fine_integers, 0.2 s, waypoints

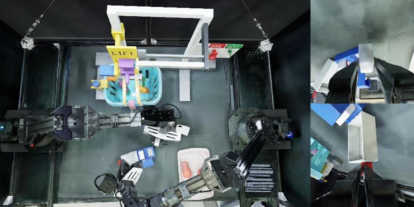R -136 105 97, 61 37 -70, -76 53 -38, 0. L -49 -38 62, -41 15 -90, -26 -96 -4, 20. Camera 1 -1 899, 14 -3 -99, 0 -100 3
-13646,10548,9695,-12408,19984,-146,0,-4877,-3845,6193,-29415,3827,6725,2026

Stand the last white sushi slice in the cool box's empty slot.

-13665,10518,9711,-12366,19987,-120,0,-8367,-1829,8193,-27429,-2204,9118,0
